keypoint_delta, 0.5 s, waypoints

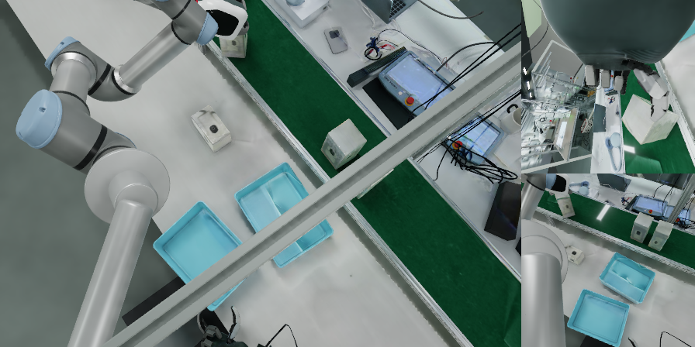R -145 1381 -103, -22 -3 97, -97 -7 -23, 96, tips 39 54 200, 47 167 207, 32 113 125, 3 132 142, -23 143 118. L -97 1116 834, 3 82 57, 100 0 -7, 89, tips -28 64 201, -35 168 209, -19 114 125, -3 124 104, 16 127 84. Camera 1516, 0 96 27, 100 0 0

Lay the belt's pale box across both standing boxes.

R500499501499502500499501499 L500525510507500500493500500t500501500i500499500
